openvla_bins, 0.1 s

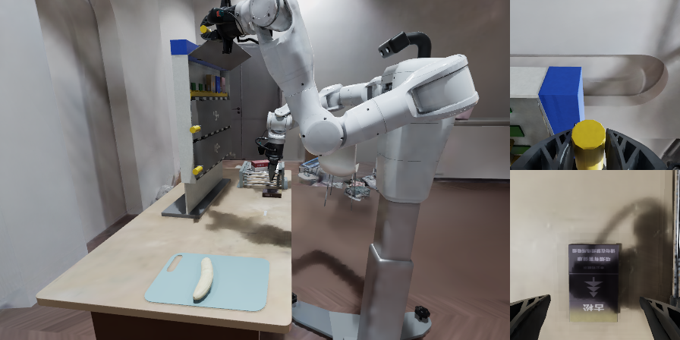R 84 27 1212, -11 95 28, 14 -27 95, 66. L -146 -410 770, -77 -17 62, 0 -96 -26, 20. Camera 447, 0 -96 -27

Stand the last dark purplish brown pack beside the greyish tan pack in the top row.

128 130 128 129 129 127 190 128 128 128 128 128 128 45
